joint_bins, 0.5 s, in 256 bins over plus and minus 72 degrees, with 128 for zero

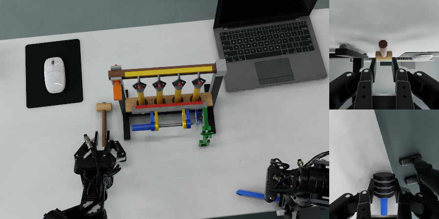R joints 57 -44 -19 95 -130 39 11, 228 -286 13, 0 -1 -100, -96 27 0, 36. L joints -32 11 -3 -62 105 25 38, 446 193 36, 87 -5 -50, 6 100 1, 29. Camera 93 54 1212, 33 -3 -94, -9 -100 0

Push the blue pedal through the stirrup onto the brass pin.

132 122 131 138 133 135 126 0 128 128 128 128 128 128 128 86
